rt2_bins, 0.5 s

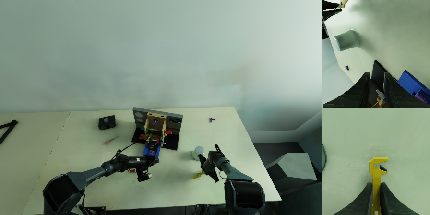R 209 -322 43, 0 0 -100, -91 -42 0, 9. L 247 -28 123, 25 -73 -64, 4 67 -74, 19. Camera -54 -41 936, 66 -3 -75, -3 -100 1

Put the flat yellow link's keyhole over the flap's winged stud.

0 128 150 131 143 141 97 255 128 128 128 128 128 128 206
